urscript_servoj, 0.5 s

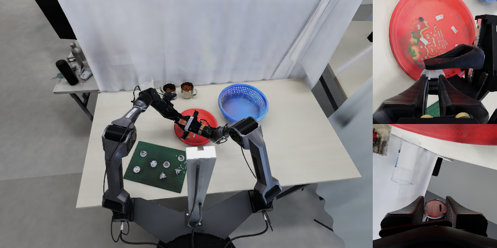R joints 30 128 -56 -28 -62 -7, 403 43 114, 57 81 -15, -81 51 -29, 33. L joints -19 121 -97 -31 64 30, 403 54 131, 0 -49 -87, -59 -71 39, 16. Camera -161 35 972, 53 -3 -85, -6 -100 0
servoj([0.5179, 2.2287, -0.9697, -0.4914, -1.0856, -0.1144]) # right
rq_move(172) # right
servoj([-0.3280, 2.1180, -1.6883, -0.5482, 1.1178, 0.5276]) # left
rq_move(214) # left

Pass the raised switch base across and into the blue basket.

servoj([0.5176, 2.2254, -0.9692, -0.4923, -1.0829, -0.1126]) # right
rq_move(255) # right
servoj([-0.3280, 2.1180, -1.6883, -0.5482, 1.1178, 0.5250]) # left
rq_move(181) # left
